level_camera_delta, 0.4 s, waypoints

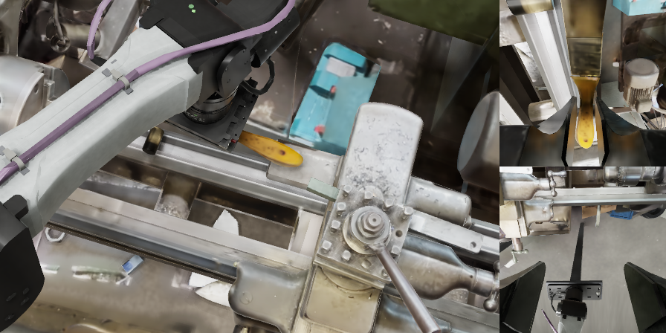R 307 477 22, 13 89 43, 95 1 -32, 87. L -21 733 317, -11 97 20, 42 -13 90, 19. Camera 785, 1 94 35, 100 -1 0

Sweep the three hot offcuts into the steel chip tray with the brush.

R500500500 L502509495491501490481
